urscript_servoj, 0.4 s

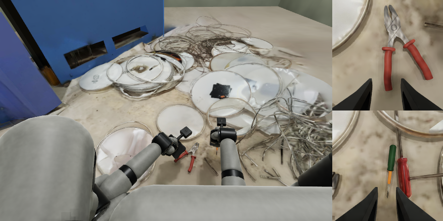R joints 15 -11 5 -101 -19 58 1, 513 -216 105, 47 -19 -86, -18 -98 12, 23. L joints 0 19 -38 -98 -7 50 -21, 461 -4 105, 32 -40 -86, -78 -62 -1, 35. Torso joints 55. Base. Camera 64 60 789, 70 1 -71, 1 -100 0
servoj([0.2657, -0.1893, 0.0903, -1.7553, -0.3233, 1.0122, 0.0252]) # right
rq_move(190) # right
servoj([0.0015, 0.3345, -0.6650, -1.7139, -0.1301, 0.8659, -0.3632]) # left
rq_move(155) # left
set_torso([0.055])
set_base([0.000, 0.000, 0.0000])

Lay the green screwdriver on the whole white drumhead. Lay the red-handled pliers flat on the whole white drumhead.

rq_move(187) # right
rq_move(156) # left
set_torso([0.028])
set_base([0.000, 0.000, -0.0001])
